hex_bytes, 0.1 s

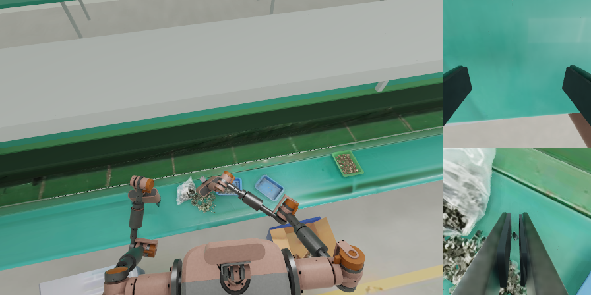R -140 1337 633, -37 81 45, 77 0 64, 6. L -422 1299 493, 0 100 -2, 100 0 8, 78. Camera 1386, -2 83 56, 100 2 0

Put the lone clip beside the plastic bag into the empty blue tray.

7B388C7A9800800800FFF800800800800800800000
